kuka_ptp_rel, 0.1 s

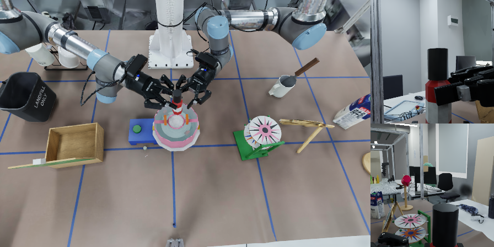R joints 32 -54 80 4 88 22, 529 11 293, 48 86 -16, 88 -48 -1, 36. L joints -20 -125 -106 18 53 -196, 505 34 253, 77 -63 -3, -63 -77 -1, 58. Camera 852 -1 823, -41 6 -91, 6 100 4

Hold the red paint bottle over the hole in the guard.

R: GRIP(0.1)
L: PTP_REL {A1 -0.13, A2 -0.19, A3 0.25, A4 -0.01, A5 0.11, A6 -0.09}
L: GRIP(57.8)
